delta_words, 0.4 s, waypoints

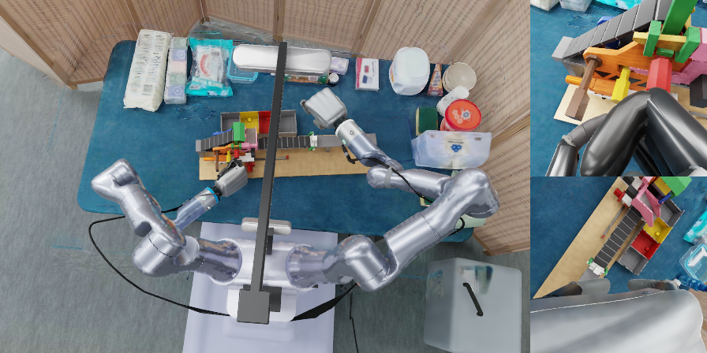R 139 1014 489, -28 96 9, -61 -24 75, 21, tips -11 101 116, -23 126 133, -28 81 85, -45 82 78, -63 85 73. L -116 1207 396, -19 73 66, 96 0 28, 14, tips -6 94 115, 14 113 144, 16 84 79, 34 89 74, 51 87 66. Camera 1304, 0 96 29, 100 0 0

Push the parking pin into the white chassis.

R right 0 tipaway 0 open 5t500500500i500499500 L down 12 away 1 cw 5 tipleft 1 close 14t500500500m500500500l500500500
